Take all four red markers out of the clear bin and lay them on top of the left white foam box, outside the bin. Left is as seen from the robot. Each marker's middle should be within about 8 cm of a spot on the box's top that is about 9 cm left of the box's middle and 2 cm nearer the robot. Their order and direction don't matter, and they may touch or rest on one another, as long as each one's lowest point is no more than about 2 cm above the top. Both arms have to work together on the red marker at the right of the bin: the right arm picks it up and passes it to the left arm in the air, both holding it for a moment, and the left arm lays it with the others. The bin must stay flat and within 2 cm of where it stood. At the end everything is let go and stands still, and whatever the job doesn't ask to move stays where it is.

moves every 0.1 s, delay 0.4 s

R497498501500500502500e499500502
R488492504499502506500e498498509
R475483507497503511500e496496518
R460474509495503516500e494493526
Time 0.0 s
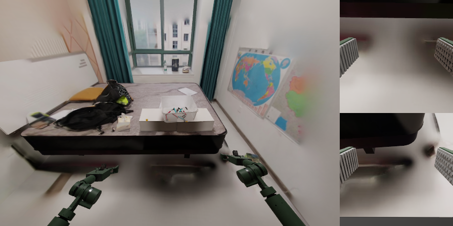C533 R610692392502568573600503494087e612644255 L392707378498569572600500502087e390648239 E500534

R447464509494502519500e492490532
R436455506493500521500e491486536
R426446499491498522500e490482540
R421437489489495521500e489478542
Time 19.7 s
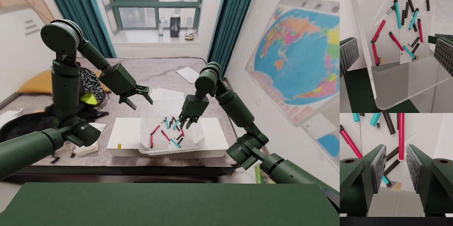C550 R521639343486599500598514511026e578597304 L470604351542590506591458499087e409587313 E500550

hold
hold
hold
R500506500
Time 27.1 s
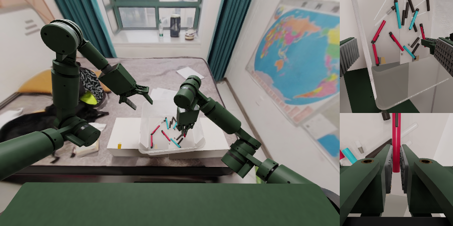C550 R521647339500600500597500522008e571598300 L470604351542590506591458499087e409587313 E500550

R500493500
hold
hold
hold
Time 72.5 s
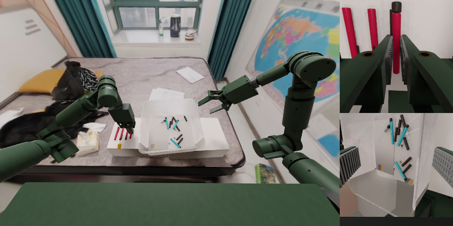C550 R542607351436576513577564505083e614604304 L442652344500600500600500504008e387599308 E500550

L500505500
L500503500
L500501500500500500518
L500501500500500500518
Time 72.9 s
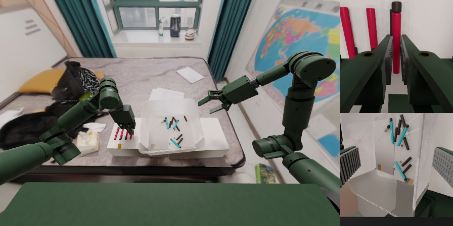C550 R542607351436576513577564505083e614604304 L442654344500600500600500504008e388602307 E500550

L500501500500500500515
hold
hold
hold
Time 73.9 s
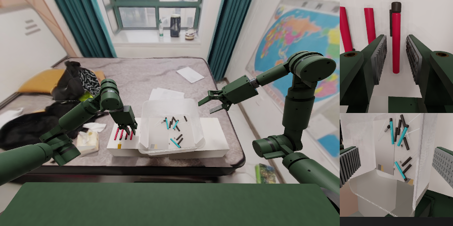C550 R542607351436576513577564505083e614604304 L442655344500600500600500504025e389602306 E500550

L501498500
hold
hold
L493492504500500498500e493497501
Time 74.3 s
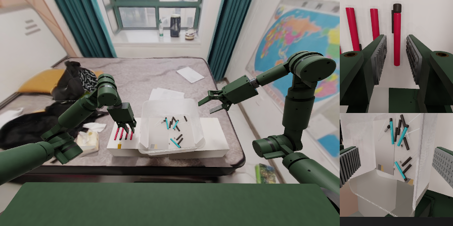C550 R542607351436576513577564505083e614604304 L442650343500600500600500504025e390601307 E500550

L477470511503500494500e475489502
L459446518507500490500e456479500
L450432518511502489500e448474497
L453434513512503492500e453474494
L469457507509502496500e471482495
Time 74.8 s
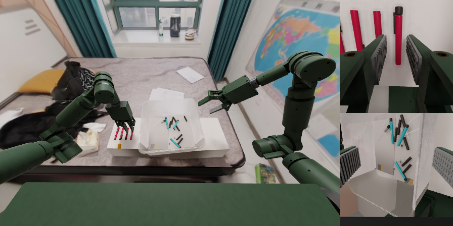C550 R542607351436576513577564505083e614604304 L440646345503600501600497504025e387599307 E500550

L487482503504500498500e488493497
L497497500
hold
hold
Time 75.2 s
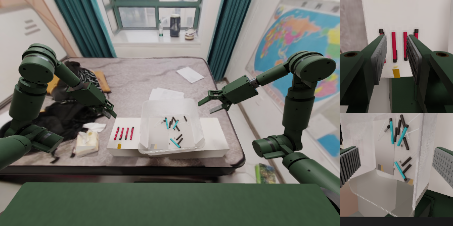C550 R542607351436576513577564505083e614604304 L421621351516598515599484499025e369590306 E500550

hold
hold
hold
hold
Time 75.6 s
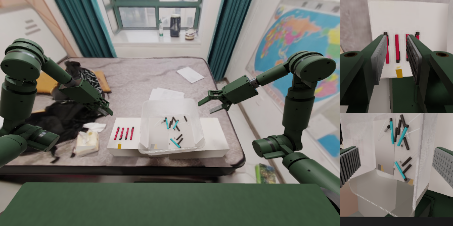C550 R542607351436576513577564505083e614604304 L419618351517597517598483499025e366589306 E500550

hold
hold
hold
hold
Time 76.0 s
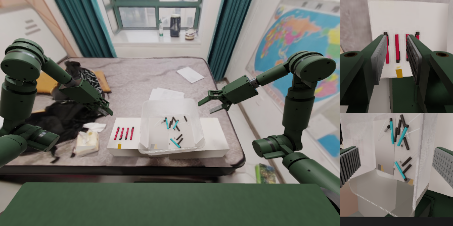C550 R542607351436576513577564505083e614604304 L419618351517597517598482499025e366589306 E500550

hold
hold
hold
hold
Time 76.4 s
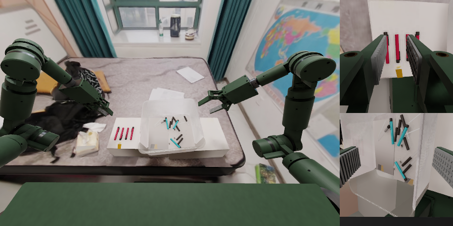C550 R542607351436576513577564505083e614604304 L419618351517597517598482499025e366589306 E500550

done
